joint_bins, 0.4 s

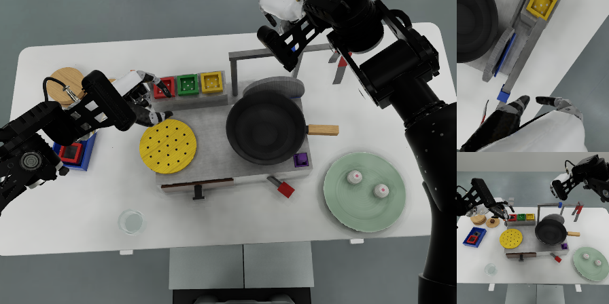R joints 98 -6 -17 33 -84 21 18, 606 -100 208, 9 5 -99, 84 53 11, 8, tips -1 131 191, -1 163 211, -15 120 160, -37 126 155, -58 132 150. L joints -79 56 -9 -103 31 0 28, 439 110 241, 0 -81 -58, 99 6 -9, 30, tips 6 104 200, 7 168 213, 18 115 159, 40 119 155, 62 123 151. Camera 146 -8 861, 30 2 -95, -5 -100 -4

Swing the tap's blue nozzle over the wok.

127 131 128 123 128 128 130 16 128 128 128 128 128 128 128 128 128 128 128 128 128 128 128 128 140 139 136 46 144 147 91 128 128 128 128 128 128 128 128 128 128 128 128 128 128 128
